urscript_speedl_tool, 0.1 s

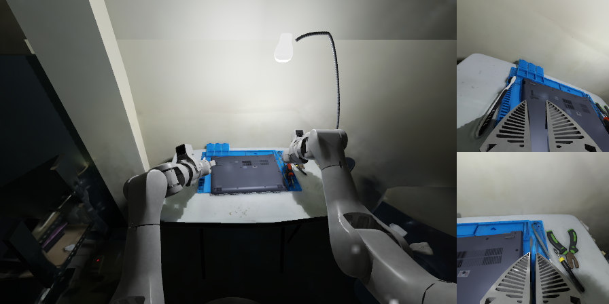R 284 559 710, 2 72 70, 100 0 -4, 7. L -82 524 627, 25 53 81, 90 -43 0, 33. Base. Camera 624, 0 59 81, 100 0 0

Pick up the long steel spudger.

speedl(in_tool([0.005, -0.008, 0.054, 0.01, -0.10, 0.01]), a=5) # right
rq_move(239) # right
speedl(in_tool([0.000, 0.000, 0.000, 0.00, 0.00, 0.00]), a=5) # left
rq_move(183) # left
set_base([0.000, 0.000, 0.00])
